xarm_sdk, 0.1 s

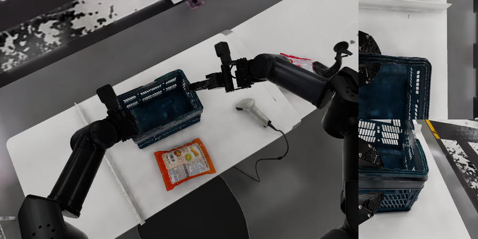R 575 -266 149, 47 52 -72, -5 -79 -61, 38. L 597 29 152, 38 -7 -92, -9 -100 3, 13. Camera 225 17 1068, 27 -17 -95, -54 -84 0
right.set_servo_cartesian([574.9, -265.7, 148.8, -139.7, -20.1, -20.2])
right.set_gripper_position(336)
left.set_servo_cartesian([597.2, 28.9, 152.2, 177.9, -22.4, -4.3])
left.set_gripper_position(113)

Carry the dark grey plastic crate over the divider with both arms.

right.set_servo_cartesian([574.0, -267.3, 146.6, -139.8, -19.7, -20.1])
right.set_gripper_position(417)
left.set_servo_cartesian([595.6, 25.5, 152.3, 177.4, -22.2, -4.4])
left.set_gripper_position(0)
